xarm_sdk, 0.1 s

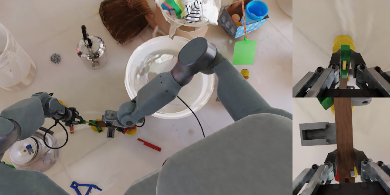R 356 111 107, 13 22 -97, 86 -51 0, 28. L 452 273 132, -14 -22 -97, 87 -50 -1, 16. Camera 110 68 1198, 28 -14 -95, -44 -90 0
right.set_servo_cartesian([355.5, 110.9, 107.4, 180.0, -15.1, 59.2])
right.set_gripper_position(234)
left.set_servo_cartesian([452.0, 273.2, 132.0, -179.3, 14.9, 60.5])
left.set_gripper_position(132)

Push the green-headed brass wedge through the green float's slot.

right.set_servo_cartesian([355.4, 110.8, 107.4, 180.0, -15.1, 59.1])
right.set_gripper_position(0)
left.set_servo_cartesian([451.8, 273.2, 132.1, -179.3, 15.0, 60.5])
left.set_gripper_position(0)
